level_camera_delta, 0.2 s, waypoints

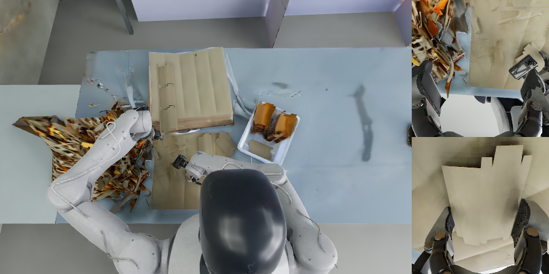R -55 1325 273, -6 100 3, 54 1 84, 76. L -260 1101 386, -2 100 9, 99 1 12, 100. Camera 1338, -1 94 34, 100 1 0

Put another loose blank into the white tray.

R503501502501501500493 L500500500500500500500
